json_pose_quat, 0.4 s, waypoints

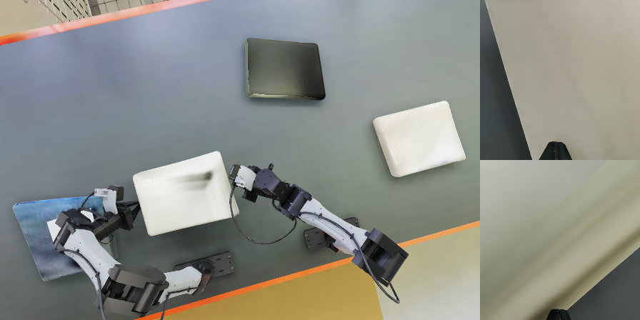R 275 66 86, 35 68 -65, 82 -55 -14, 0. L 270 373 75, 26 -67 -70, -26 -74 62, 0. Camera 338 123 1106, -1 -9 -100, -24 -97 9
{"right": {"position": [0.275, 0.066, 0.086], "rotation": [0.250, -0.814, -0.402, -0.337], "gripper": 0.000}, "left": {"position": [0.270, 0.373, 0.075], "rotation": [0.352, 0.918, -0.075, 0.168], "gripper": 0.000}}

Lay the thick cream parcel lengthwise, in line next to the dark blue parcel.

{"right": {"position": [0.231, 0.086, 0.089], "rotation": [0.298, -0.791, -0.416, -0.335]}, "left": {"position": [0.237, 0.345, 0.069], "rotation": [0.375, 0.902, -0.114, 0.181]}}
